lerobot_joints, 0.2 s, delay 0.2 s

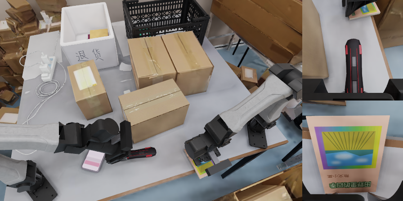R joints 37 105 62 -46 6 -87, -3 -166 19, 9 5 -99, -15 99 3, 57. L joints -33 85 50 -15 6 6, 0 129 84, -8 -65 -76, -99 11 1, 32. Camera -248 83 766, 56 -14 -81, -25 -97 0
{"right_j1.pos": 37.0, "right_j2.pos": 104.9, "right_j3.pos": 62.1, "right_j4.pos": -45.7, "right_j5.pos": 5.7, "right_j6.pos": -87.0, "right_grip.pos": 77, "left_j1.pos": -32.6, "left_j2.pos": 84.7, "left_j3.pos": 50.2, "left_j4.pos": -15.0, "left_j5.pos": 6.2, "left_j6.pos": 6.1, "left_grip.pos": 44}

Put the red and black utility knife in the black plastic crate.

{"right_j1.pos": 37.3, "right_j2.pos": 105.3, "right_j3.pos": 62.5, "right_j4.pos": -46.1, "right_j5.pos": 4.2, "right_j6.pos": -86.7, "right_grip.pos": 78, "left_j1.pos": -32.7, "left_j2.pos": 82.4, "left_j3.pos": 52.9, "left_j4.pos": -16.8, "left_j5.pos": 6.2, "left_j6.pos": 6.1, "left_grip.pos": 20}
